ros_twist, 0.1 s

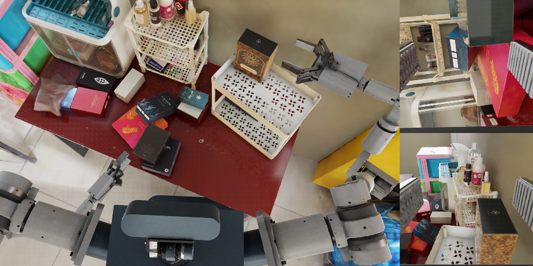R 485 -284 555, 51 85 -13, 86 -51 3, 74. L 278 252 106, 85 -52 -11, -6 11 -99, 72. Camera -40 -48 1334, 33 1 -94, 4 -100 0

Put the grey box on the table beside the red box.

right_twist: {linear: {x: 0.000, y: 0.000, z: 0.000}, angular: {x: 0.00, y: 0.00, z: 0.00}}
right_gripper: {position: 0.076}
left_twist: {linear: {x: -0.005, y: -0.007, z: -0.006}, angular: {x: 0.01, y: 0.06, z: 0.07}}
left_gripper: {position: 0.073}
